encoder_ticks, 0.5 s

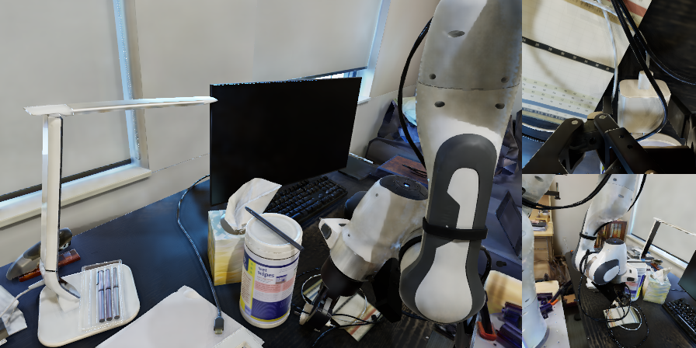R joints 14 28 -6 -159 -10 204 6, 401 76 18, 26 6 -96, -23 97 0, 55. Camera 238 546 575, 51 -73 -46, -79 -60 8
2205,2370,1982,238,1937,4367,2119,55

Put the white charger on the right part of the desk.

2203,2374,1985,239,1937,4372,2119,16
